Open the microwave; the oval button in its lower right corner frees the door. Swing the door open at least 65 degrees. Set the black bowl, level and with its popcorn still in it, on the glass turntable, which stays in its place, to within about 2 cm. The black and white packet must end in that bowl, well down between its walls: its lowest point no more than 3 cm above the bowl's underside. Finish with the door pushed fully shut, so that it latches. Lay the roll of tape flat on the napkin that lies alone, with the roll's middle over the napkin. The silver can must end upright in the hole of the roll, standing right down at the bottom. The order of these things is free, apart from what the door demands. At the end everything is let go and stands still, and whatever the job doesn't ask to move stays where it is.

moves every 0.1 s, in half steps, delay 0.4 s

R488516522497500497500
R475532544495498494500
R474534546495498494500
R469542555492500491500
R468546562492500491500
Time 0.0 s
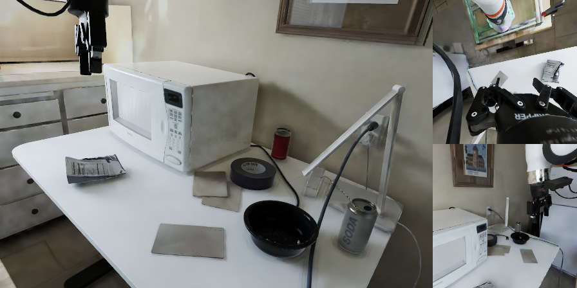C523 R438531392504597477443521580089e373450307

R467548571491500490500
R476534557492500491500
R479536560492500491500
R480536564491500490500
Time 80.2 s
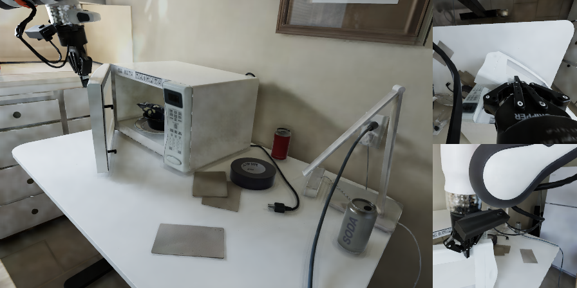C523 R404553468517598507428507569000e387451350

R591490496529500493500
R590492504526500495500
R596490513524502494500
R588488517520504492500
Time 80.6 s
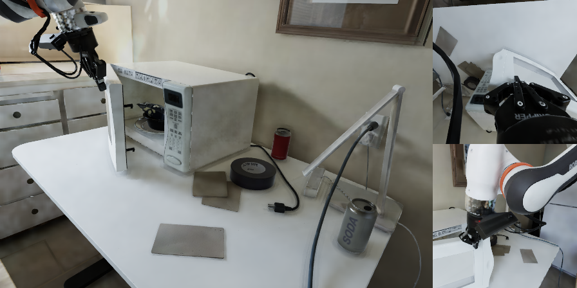C523 R418553465528594517428508569000e403448342

R592488527515504492500
R595488535512506492500
R591488544508504490500
R587484551503504489500
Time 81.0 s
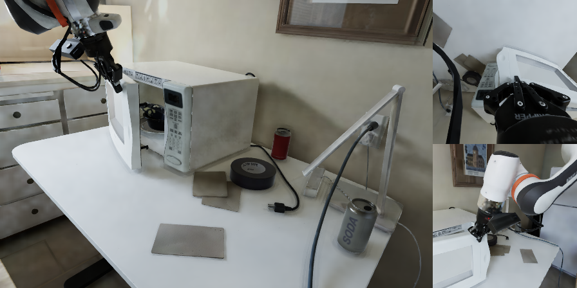C523 R430553464528592529426501568000e416449336

R574474554502504485500
R564464555502504482500
R557456553504504483500
R557460548503504486500
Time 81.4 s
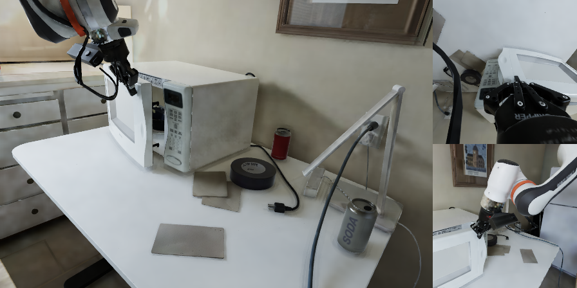C523 R441556466525591533427495568000e418450338

R549466533502504490500
R547472530502506493500
R547472530502506493500
R552470531503506492500
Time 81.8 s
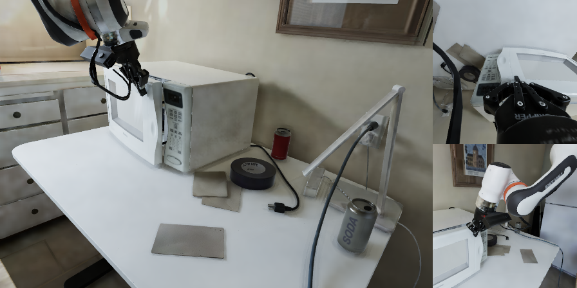C523 R446556472527590533427498568000e418451344

R551466529505508490500
R555464531506508492500
R558462531508508490500
R561460534508508490500
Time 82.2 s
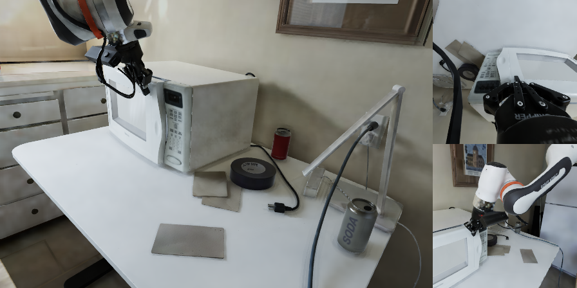C523 R448556475527591532426499567000e422453345

R562460535508508490500
R559460532508508490500
R557460529508508490500
R551460526508508490500
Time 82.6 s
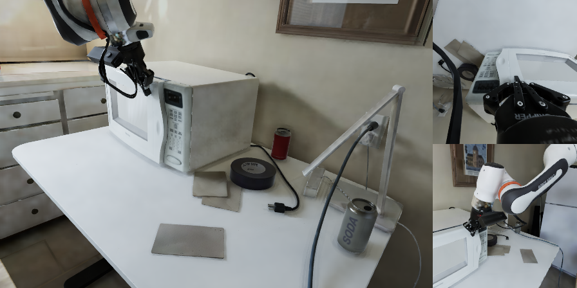C523 R449557476526591531426499567000e425455346

R547460522506508489500
R546460520506508489500
R544460519506508489500
R543460517506508489500
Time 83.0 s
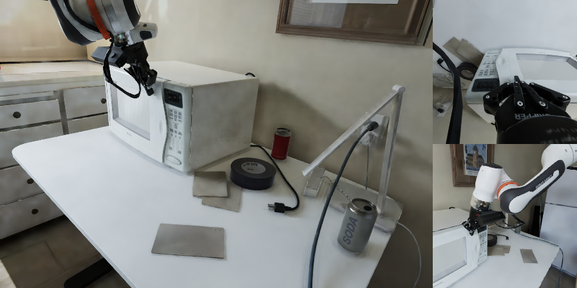C523 R450557478526591532426498567000e427456347

R543460517506508489500
R543460517506508489500
R543460517506508489500
R543460517506508489500
R539462516505508490500
R538464514505506490500
R538466514505504490500
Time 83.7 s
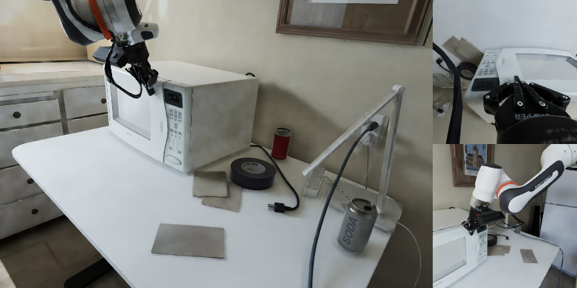C523 R451557478526591532426498567000e428456348

R538466514506504492500
R538466514506504492500
R538466514506504492500
R538466514506504492500
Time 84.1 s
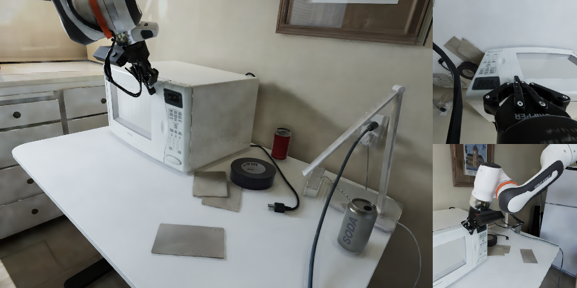C523 R452556478528591531427499568000e428456348

R538466514506504492500
R538466514506504492500
R538466514506504492500
R538466514506504492500
R500500500500500500500
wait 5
R487488480
R473478459
R458470436500500500533
R455474427497500497533
R467490425495500491532e391454458
R472508425492502488522
R481522441492502491513
